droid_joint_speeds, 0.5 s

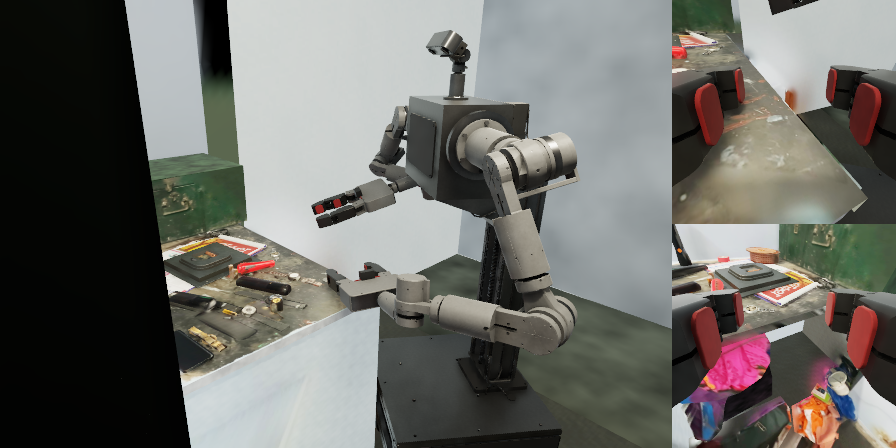R joints -90 42 132 123 -101 -122 -79, 364 -358 117, 95 5 -31, 7 -100 6, 106. L joints -74 -65 132 -111 -87 34 82, 284 -44 28, 17 -96 -21, -99 -17 1, 106. Camera 459 1214 656, -10 -93 -34, -99 10 0

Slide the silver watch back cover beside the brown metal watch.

[0.00, 0.00, 0.00, 0.00, 0.00, 0.00, 0.00, 0.00, 0.00, 0.04, 0.02, -0.08, 0.07, -0.02, -0.11, 0.00]
